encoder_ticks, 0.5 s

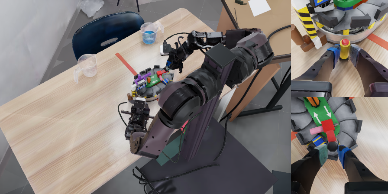R joints 41 47 -64 94 52 12 -38, 309 -83 122, 29 42 -86, 84 -55 2, 14. L joints -9 -30 43 53 -9 -22 -36, 263 91 34, 62 -70 -34, -75 -67 0, 14. Camera -261 462 1105, 43 -31 -85, -59 -81 0
2510,2585,1322,3119,2640,2181,1611,14,1944,1709,2533,2654,1944,1795,1642,14

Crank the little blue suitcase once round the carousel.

2501,2585,1312,3155,2633,2168,1597,0,1944,1709,2533,2654,1944,1795,1642,0
